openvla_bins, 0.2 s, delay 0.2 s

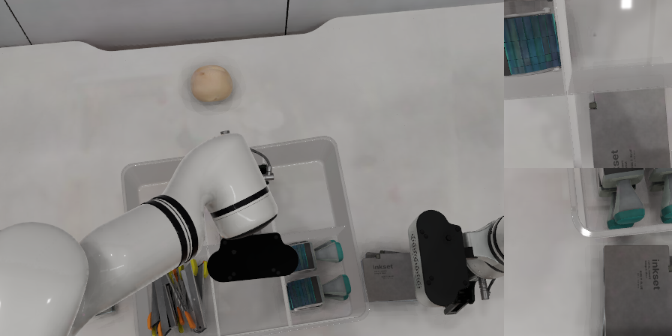R 246 141 896, -14 32 94, -7 -95 32, 63. L -26 11 929, -4 -4 100, -99 11 -4, 59. Camera 939, 0 -32 -95

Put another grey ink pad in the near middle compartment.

128 127 128 128 128 128 176 125 126 119 128 127 123 255
